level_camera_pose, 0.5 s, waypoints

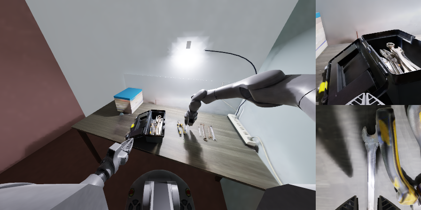R 299 601 645, 11 94 33, -95 -1 32, 23. L -176 522 399, 25 28 93, 95 14 -30, 0. Base. Camera 652, 0 51 86, 100 -1 0
R575650411511594533405499532023 L456630350525528593595514470000 B500500500

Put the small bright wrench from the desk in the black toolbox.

R575652413511594533406500533024 L456630350525528593594514470000
